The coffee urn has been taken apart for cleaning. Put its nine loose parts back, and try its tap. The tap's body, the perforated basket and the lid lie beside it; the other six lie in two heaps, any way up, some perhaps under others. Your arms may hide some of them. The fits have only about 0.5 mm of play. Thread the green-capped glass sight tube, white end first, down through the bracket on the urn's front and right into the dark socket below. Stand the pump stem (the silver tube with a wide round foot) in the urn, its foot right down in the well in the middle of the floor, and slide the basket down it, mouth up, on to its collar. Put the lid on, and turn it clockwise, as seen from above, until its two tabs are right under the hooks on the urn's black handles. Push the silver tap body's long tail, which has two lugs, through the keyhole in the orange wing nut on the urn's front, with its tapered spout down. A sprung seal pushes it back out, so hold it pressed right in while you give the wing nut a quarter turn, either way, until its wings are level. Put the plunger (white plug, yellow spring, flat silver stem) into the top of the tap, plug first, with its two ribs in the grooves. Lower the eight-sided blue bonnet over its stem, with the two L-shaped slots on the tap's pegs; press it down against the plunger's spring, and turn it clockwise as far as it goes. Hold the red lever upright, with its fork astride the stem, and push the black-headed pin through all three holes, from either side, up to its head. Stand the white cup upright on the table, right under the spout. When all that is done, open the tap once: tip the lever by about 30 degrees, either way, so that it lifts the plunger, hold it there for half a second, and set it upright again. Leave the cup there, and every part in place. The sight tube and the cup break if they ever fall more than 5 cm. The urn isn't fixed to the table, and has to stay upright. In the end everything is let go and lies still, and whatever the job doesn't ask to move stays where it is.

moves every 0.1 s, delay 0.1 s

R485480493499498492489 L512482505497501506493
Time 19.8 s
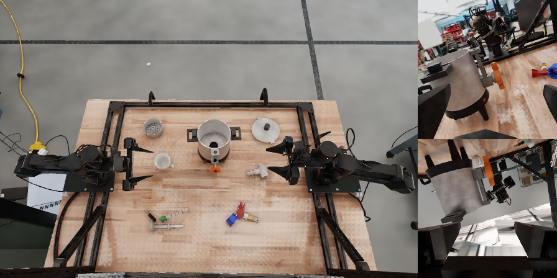C563 R551708334400506507492472404080 L448705329600502501500534406080

R470459486499495484489 L524463510494501512493
R453455482500495483485 L536459516492501512490
R444470482501495484491 L542470520491501511493
R439487478502496485488 L545484527491500510491
R438494477502497487492 L546488529491501509494
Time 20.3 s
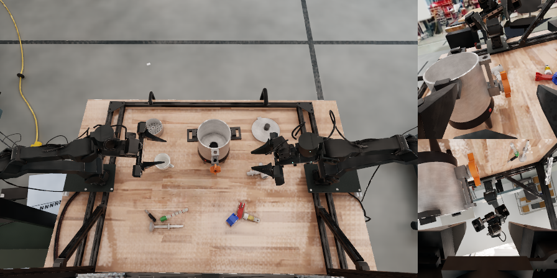C563 R532696327406533500491475404061 L463692336598521499494522403067

R440505472503496489489 L544497533491501508492
R442511471504496489493 L542500536490500507495
R446520467504496490491 L539508540490499506493
R448524467504497491494 L537510541490500505495
R454531466504497492491 L520508525494500503500
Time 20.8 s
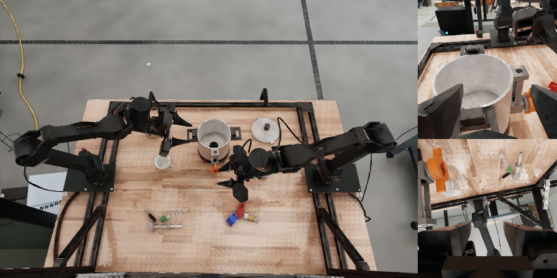C563 R503702312415552496494483402046 L484693354594533495493505400057

R457533465505497493494 L506503508
R462539463505497493492
R465541463505497493495
R470545464505497493493
R474547463505497494495
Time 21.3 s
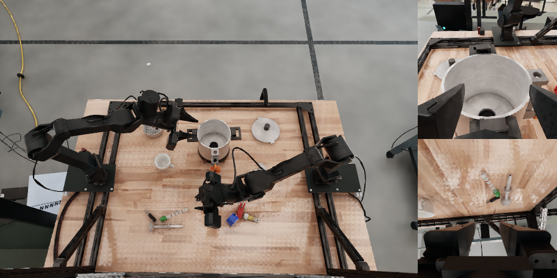C563 R484723295423564497498492400034 L488694358594534493493501400055

R479549464505497494493
R482552464505497494495
R489531479503498497500
R496508493
R498496500
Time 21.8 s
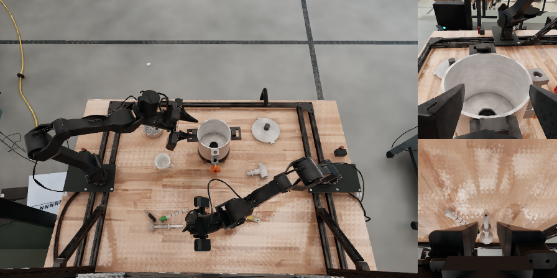C563 R477745280430571498503500400026 L488694358594534493493501400055

R498497500
R499498499
R499497499
R499498499
hold
hold
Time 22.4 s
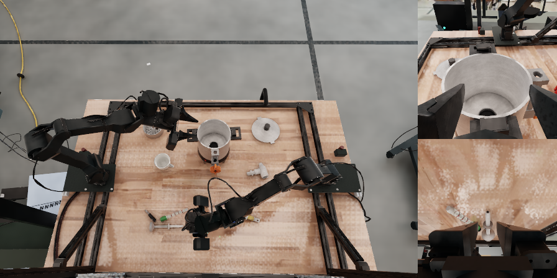C563 R477744281429571498502500400026 L488694358594534493493501400055

hold
R487506500
R474514499500500502500
R477514499
R486513499
R492507499
R495505500
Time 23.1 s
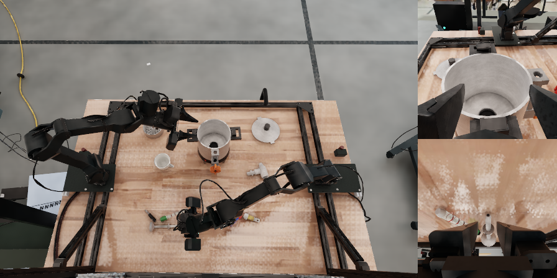C563 R468749281428569499502500400026 L488694358594534493493501400055

R498504500500500499474
R499502500500500499474
R500501500500500500486
R501501500500500500493
R501501500500500500493
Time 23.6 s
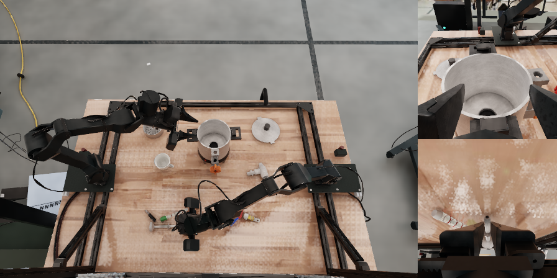C563 R467750280428569498502500400008 L488694358594534493493501400055

R500501500500500500493
R501493501
R502485500
R504471500
R506460500
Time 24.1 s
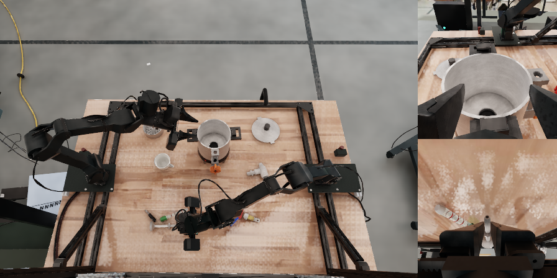C563 R468747281428570499502500400008 L488694358594534493493501400055

R504472500
R501489500
hold
hold
hold
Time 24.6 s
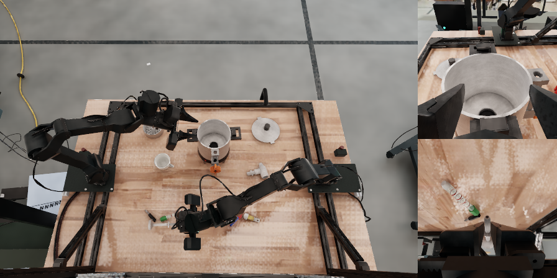C563 R469738281428570498502500400008 L488694358594534493493501400055

hold
R507479511511495499493
R513456522521490499493
R518444528526488498493
R520445530526489498493
R525450529525488496493
R528452530525488495493
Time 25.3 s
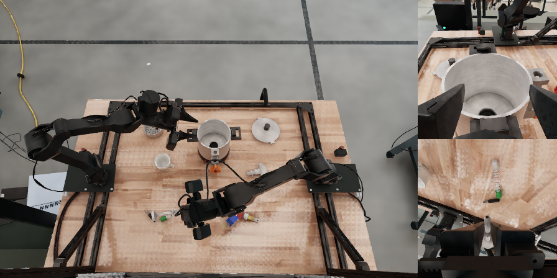C563 R476716292430571510520533408008 L488694358594534493493501400055

R531454531525487494492
R533455532526487493492
R533458534527486491493
R533459536527486490492
R530462538528485489493
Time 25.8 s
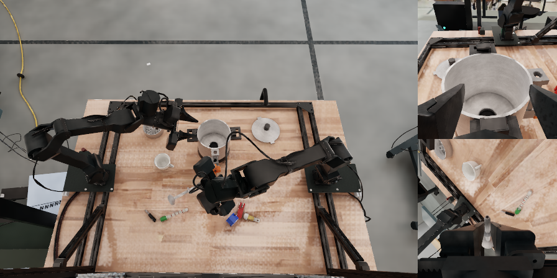C563 R491693307435572525547563438008 L488694358594534493493501400055

R528464539529484488492
R523470538529484487493
R520474539529485486493
R513480538528484485493
R509483538527485484493
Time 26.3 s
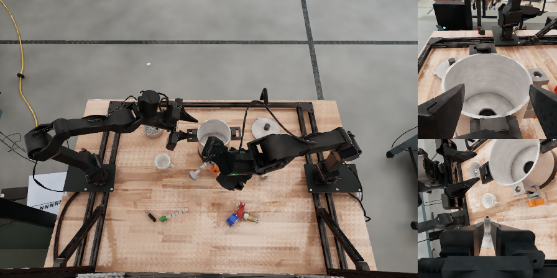C563 R503678326442571541574567489008 L488694358594534493493501400055

R502489538527485482493
R498492538527485481493
R496496538525485479493
R497496539524486478492
R499498538522487478493
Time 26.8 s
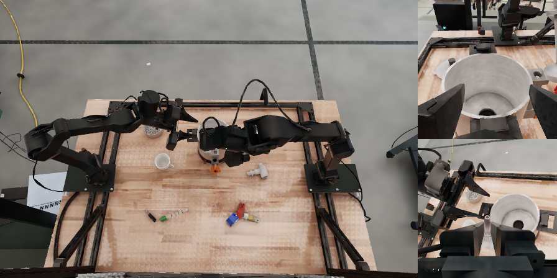C563 R503673346451567556587534535008 L488694358594534493493501400055

R500499537521487477493
R500508525514491483493
R500515514507495491492
R499512503502498497492
R499503500
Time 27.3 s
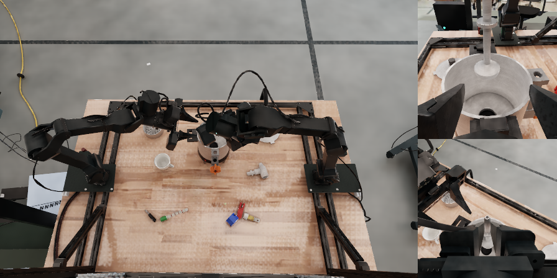C563 R503677359460565564584499554008 L488694358594534493493501400055

hold
hold
hold
R500508499500501503492
R500517498499502505492
R499530498499501504492
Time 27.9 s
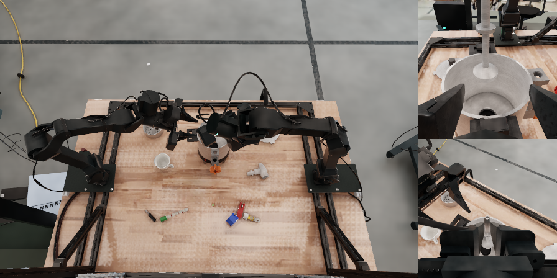C563 R504679359459564565584500554008 L488694358594534493493501400055

R499537500
R499541500
R499541500
R499535499
R498530500
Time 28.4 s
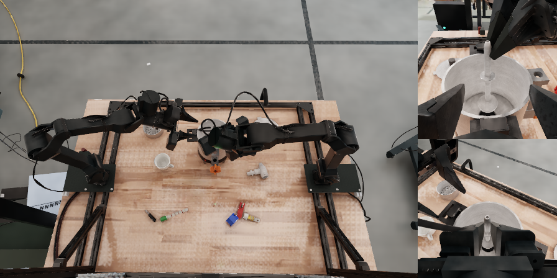C563 R504698358458564565585503553008 L488694358594534493493501400055

R499520500
R499514500
R499509500
R500509500
R500508500
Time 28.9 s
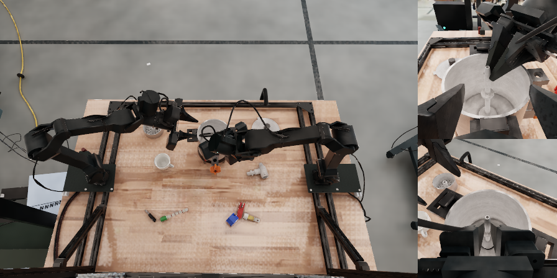C563 R504706358458563565585503553008 L488694358594534493493501400055

R500506500
R500504500
R500502500
hold
hold
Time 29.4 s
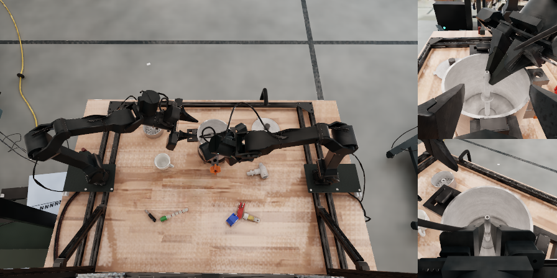C563 R504708358458563565585503553008 L488694358594534493493501400055

hold
R500500500500500500514 L486501517496490507500
R500500500500500500512 L473502534492480514500
R500500499500500500510 L462507540490474517492
L457513536490474517492
R503495494 L455521531491475517491
R507491491 L455527527491476516495
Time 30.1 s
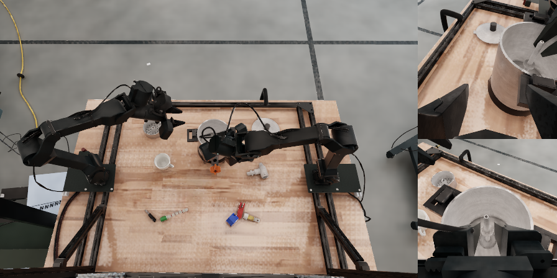C563 R504708358458564565585503553019 L472698373580557519529490405048

R514480483498503502500 L457535522492479515494
R521472480496505504500 L459540519493480514500
R521472494491513511500 L462545514495483512495
R519478512486520517500 L464547511496485511500
R518480522484524520505 L463547508496485510495
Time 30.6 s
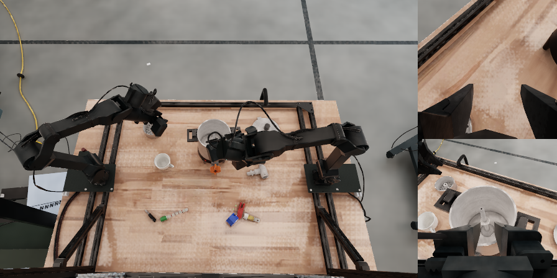C563 R511697353459564565590515541019 L451717383554577535562492422040

R518481521484524520505 L462546504495485510500
R519482521485524520506 L460546500495485510495
R520482520485524520500 L459544497496486510500
R521484518485525520500 L475527497498492507500
R522487516486525520500 L492508499500498502500
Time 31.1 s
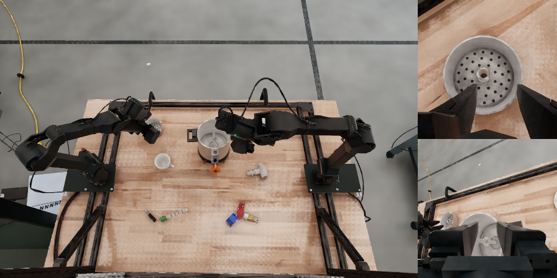C563 R520688364465568565586551493026 L432738383530587539579500439034

R521492515486525521505 L501498501
R521495516487525521505
R520500515487525521505
R520504515487525520500
R519511513487525520500
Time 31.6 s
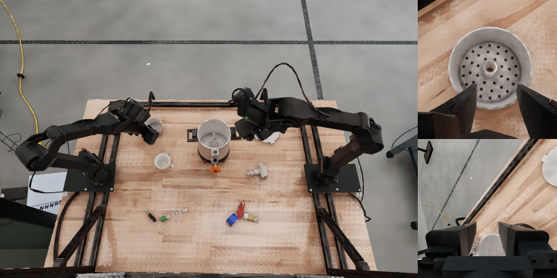C563 R530685371469570565549570448032 L431739383530587540580500440034

R519514513487525521500
R519519513487526521505
R518523512487526521505
R518528511488526521506
R518532511489525520500
